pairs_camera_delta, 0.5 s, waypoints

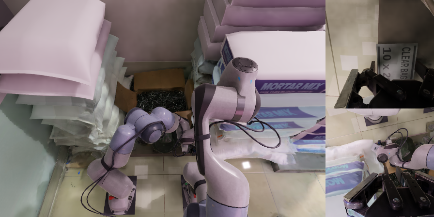R 223 38 764, 0 46 89, -99 -13 7, 24. L 224 321 1355, -2 55 84, -7 -83 55, 88. Camera 1379, 2 -54 -84

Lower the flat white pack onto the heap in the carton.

R: grip=+1 | L: position x=+3 y=-3 z=+1 rotation rx=+0.2 ry=+0.2 rz=-0.2 grip=-4
